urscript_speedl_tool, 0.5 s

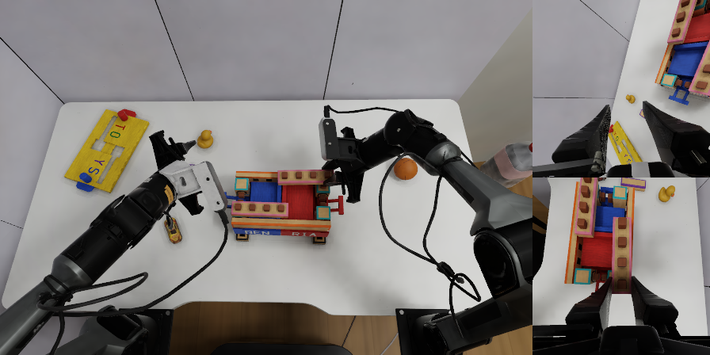R 114 705 310, -50 87 3, 1 -2 100, 31. L -161 596 304, 26 60 76, 35 68 -65, 53. Camera 854, -3 92 40, 100 4 0

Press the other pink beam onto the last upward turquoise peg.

speedl(in_tool([0.000, 0.000, 0.001, 0.00, 0.00, 0.00]), a=5) # right
rq_move(255) # right
speedl(in_tool([-0.060, 0.074, -0.082, -0.38, -0.22, 0.00]), a=5) # left
rq_move(118) # left
